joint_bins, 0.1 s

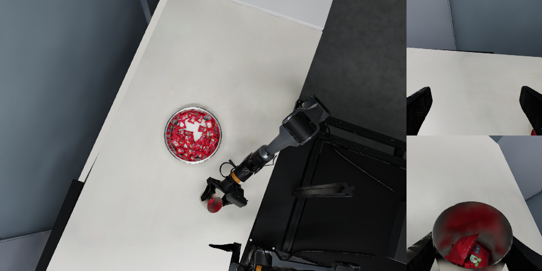R joints 61 118 -54 -5 -36 -37, 244 159 98, 42 80 -43, 81 -12 57, 69. L joints 17 24 -45 -3 46 3, 190 335 339, 92 12 -37, 13 -99 -1, 100. Camera 282 164 1463, 6 -16 -98, -93 -35 0

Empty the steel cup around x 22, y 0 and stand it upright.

129 132 119 126 134 107 150 128 128 128 128 128 128 255
